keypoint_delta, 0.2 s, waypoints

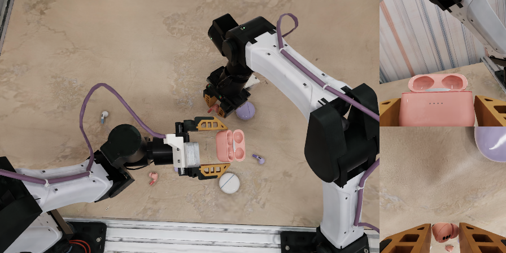R 73 742 294, -25 94 -23, 68 0 -74, 22. L 70 606 161, 100 -5 6, 7 25 -97, 60. Camera 802, 1 95 31, 100 -1 0

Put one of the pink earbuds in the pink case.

R536464512519506515516508524 L500499501500495512497497499
